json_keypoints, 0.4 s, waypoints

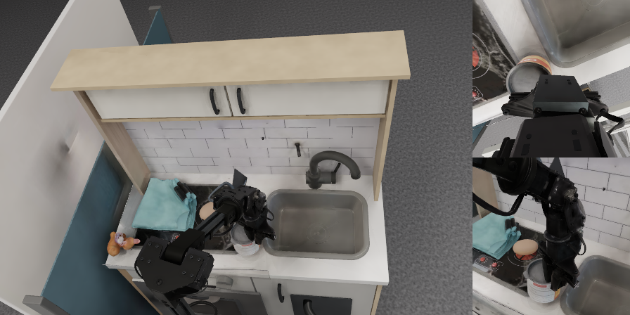R 237 -63 134, -5 0 -100, -41 -91 2, 6. Camera -189 -227 984, 59 22 -78, 13 -98 -17
{"arm": {"points": [243.0, -63.7, 253.7, 242.5, -51.4, 133.6, 231.7, -75.5, 134.1]}}

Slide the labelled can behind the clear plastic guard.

{"arm": {"points": [211.2, -72.9, 257.4, 215.0, -65.0, 137.3, 208.0, -83.7, 137.5]}}
